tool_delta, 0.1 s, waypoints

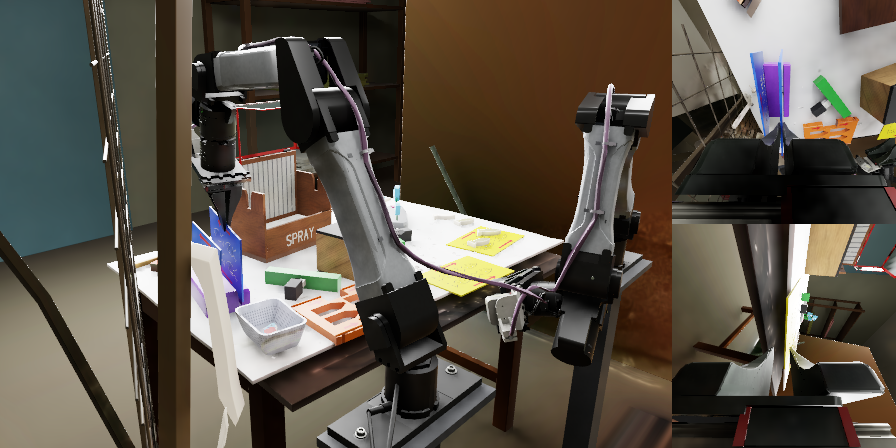R 291 425 923, -70 26 66, -19 -97 18, 25. L -192 285 899, -12 97 23, 88 -1 47, 3. Camera 427, 0 31 95, 100 1 0

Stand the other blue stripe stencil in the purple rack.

R499499501500501499499 L498502503500501500497
